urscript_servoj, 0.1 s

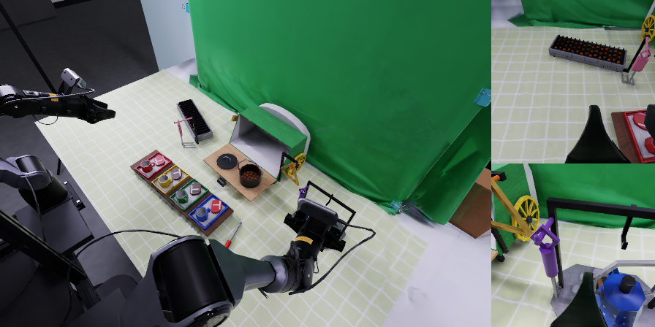R joints -15 114 -55 -51 -39 30, 499 -329 104, 88 25 -41, 28 -96 1, 57. L joints 1 43 -29 1 25 -1, 251 305 216, 83 3 -56, 3 -100 0, 44. Camera 125 -444 698, 45 48 -75, 74 -68 0
servoj([-0.2649, 1.9854, -0.9648, -0.8845, -0.6751, 0.5197]) # right
rq_move(109) # right
servoj([0.0225, 0.7419, -0.5025, 0.0242, 0.4370, -0.0222]) # left
rq_move(143) # left

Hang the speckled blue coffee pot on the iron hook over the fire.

servoj([-0.2602, 1.9826, -0.9807, -0.8831, -0.6692, 0.5289]) # right
rq_move(136) # right
servoj([0.0443, 0.7522, -0.5040, -0.0249, 0.4392, 0.0384]) # left
rq_move(142) # left
